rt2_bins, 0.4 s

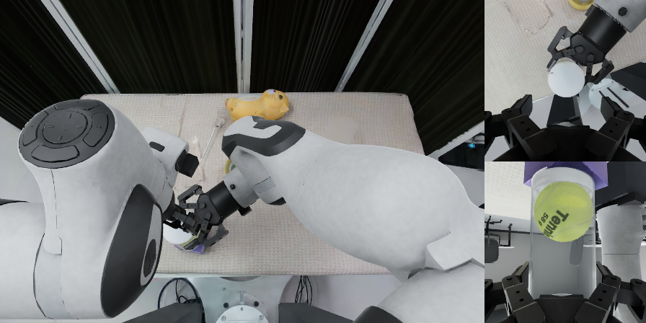R 283 139 171, -51 80 -31, -85 -53 0, 72. L 285 135 329, 0 1 -100, -41 -91 -1, 85. Camera 179 1 848, 38 -1 -92, 0 -100 1

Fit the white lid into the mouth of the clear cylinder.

0 128 129 127 128 128 128 0 128 128 128 128 128 128 0
